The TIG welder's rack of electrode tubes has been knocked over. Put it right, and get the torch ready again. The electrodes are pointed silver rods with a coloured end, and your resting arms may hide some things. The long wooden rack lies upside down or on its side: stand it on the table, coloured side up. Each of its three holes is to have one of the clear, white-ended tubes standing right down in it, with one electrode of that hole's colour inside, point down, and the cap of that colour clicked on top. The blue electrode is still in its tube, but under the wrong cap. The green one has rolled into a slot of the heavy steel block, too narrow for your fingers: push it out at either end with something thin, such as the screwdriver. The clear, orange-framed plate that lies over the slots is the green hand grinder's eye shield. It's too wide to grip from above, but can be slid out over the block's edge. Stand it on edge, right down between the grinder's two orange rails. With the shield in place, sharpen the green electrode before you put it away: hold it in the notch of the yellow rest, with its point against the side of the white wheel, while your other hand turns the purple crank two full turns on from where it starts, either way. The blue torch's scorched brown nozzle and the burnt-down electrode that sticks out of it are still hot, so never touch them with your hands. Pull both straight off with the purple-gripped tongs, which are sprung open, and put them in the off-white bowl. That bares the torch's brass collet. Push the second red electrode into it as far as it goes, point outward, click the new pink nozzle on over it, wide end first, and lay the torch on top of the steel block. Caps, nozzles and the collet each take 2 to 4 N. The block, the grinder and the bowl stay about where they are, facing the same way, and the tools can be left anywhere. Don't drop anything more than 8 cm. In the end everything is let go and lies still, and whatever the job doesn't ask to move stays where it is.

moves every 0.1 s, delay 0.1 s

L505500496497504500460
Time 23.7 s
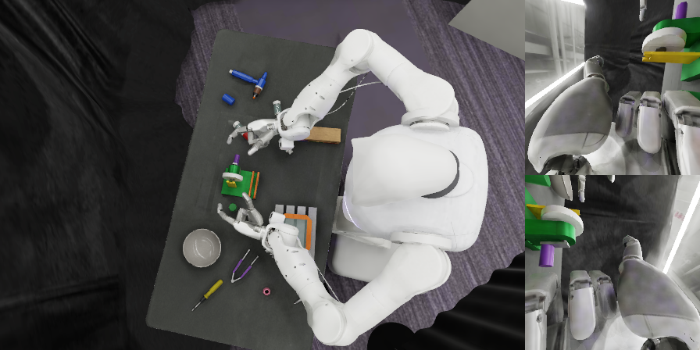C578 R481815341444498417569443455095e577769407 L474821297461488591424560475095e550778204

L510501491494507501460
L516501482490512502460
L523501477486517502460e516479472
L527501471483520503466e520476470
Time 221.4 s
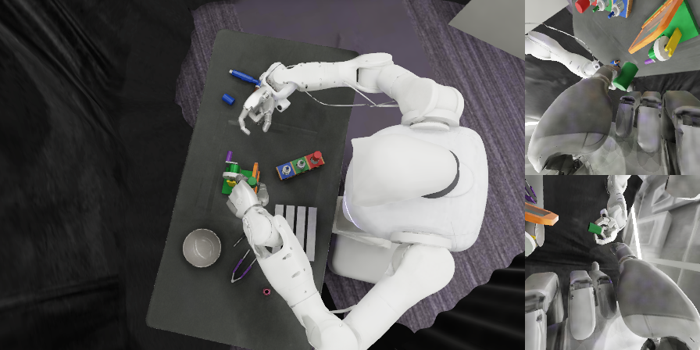C578 R495792350511493401595472513044e593791399 L489788307515585551405498531025e544748199

L547496530500510500490
L548506531500510500490e490495513
L545520529499509500490e489499516
L541529526500508500490
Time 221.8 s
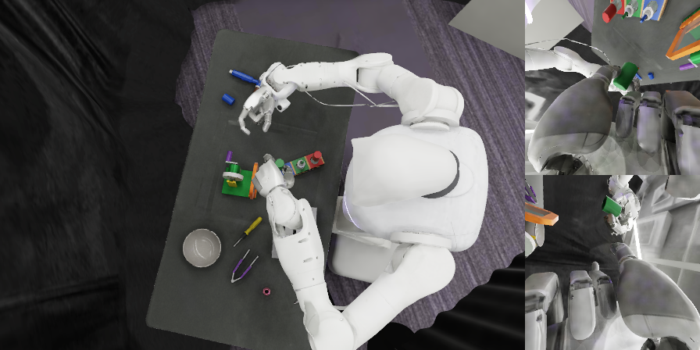C578 R495792350511493401595472513044e593791399 L513787323523585548411498546025e540747204

L536540522500507500490
L530547518500506500490
L525544515500505499490
L521540513500504499490
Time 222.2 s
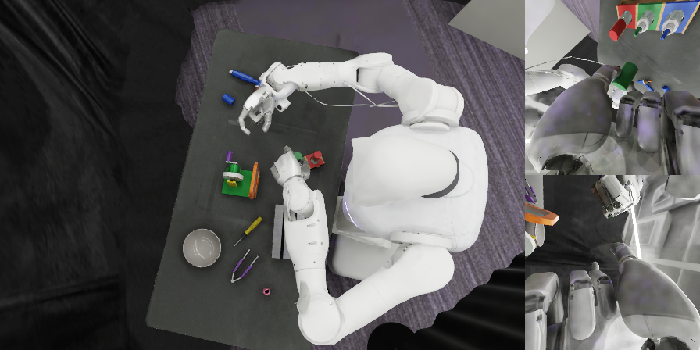C578 R495792350511493401595472513044e593791399 L527804332527585545416498555025e536753212

L515534509500503500490e494509515
L509529505e496506512
L503520502
L502514501
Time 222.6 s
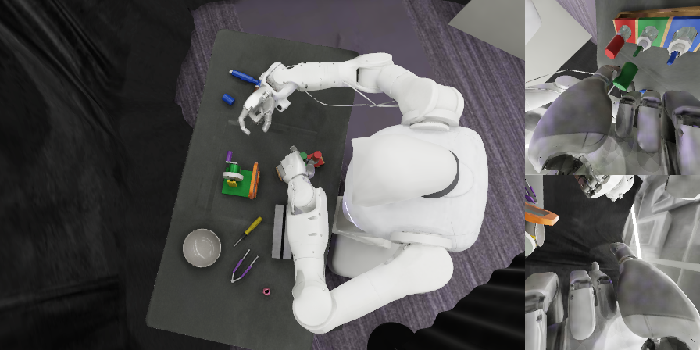C578 R495792350511493401595472513044e593791399 L532818335529585545418498558025e534758217

L500507500
L500502500
hold
hold
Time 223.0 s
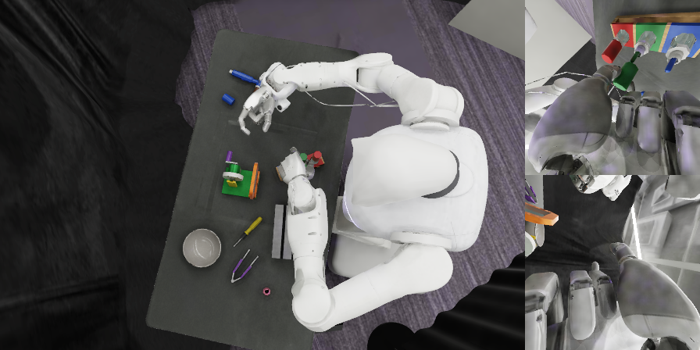C578 R495792350511493401595472513044e593791399 L533821335529585544418498558025e534759218

hold
L501503499501500500490
L502507498503500499490
L501508498
L500507499
L500510500
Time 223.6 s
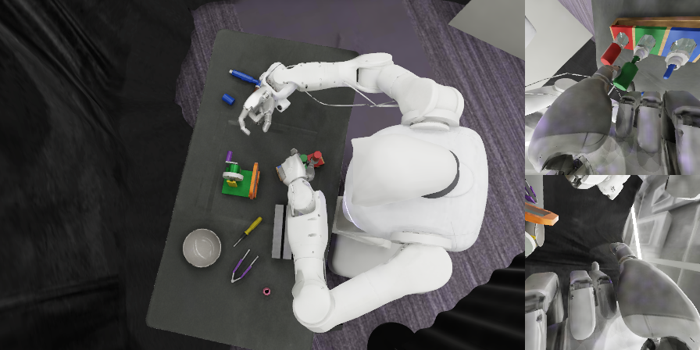C578 R495792350511493401595472513044e593791399 L533824335530583547418497558025e534761218

L500514500
L501512500
L501508500
L500506500
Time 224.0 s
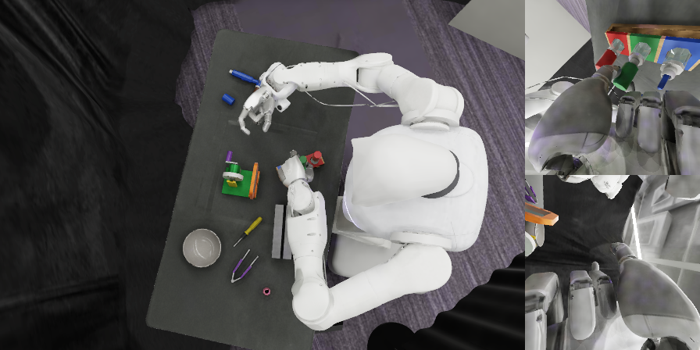C578 R495792350511493401595472513044e593791399 L533828335530583547418497558025e534763219

L500506500
L500507500
L500507500
L501506500
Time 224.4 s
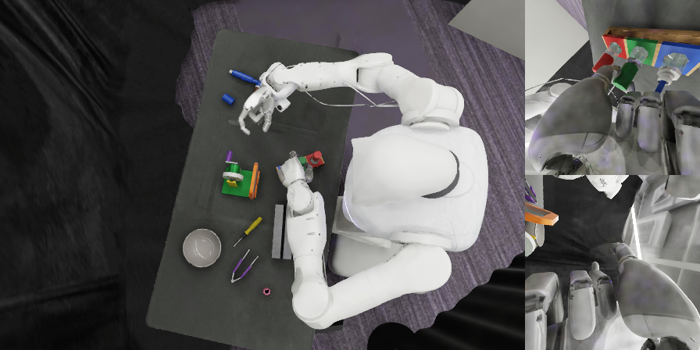C578 R495792350511493401595472513044e593791399 L533831335530583547418497558025e534764219

L501506500
L500504499
L500503499
L500503499
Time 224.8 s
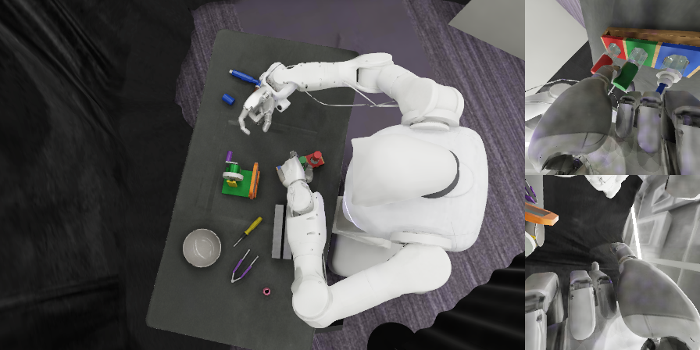C578 R495792350511493401595472513044e593791399 L533832336530583548418496558025e534765220

L500503498
L500503498
L500503498
L500503498
L500503498
L500503498
L500503498
L500503498
L500503498
L500503498
L500503498499500500517
L500503498499500500517
L500503498499500500508
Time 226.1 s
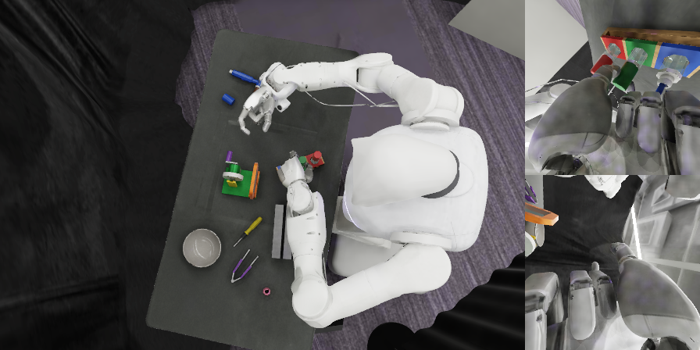C578 R495792350511493401595472513044e592791399 L533833335530583547419496558031e534765220

hold
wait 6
R498505500504499500500 L498493497
R496510499509498500500 L496487494
R493516499516497501500 L493482492
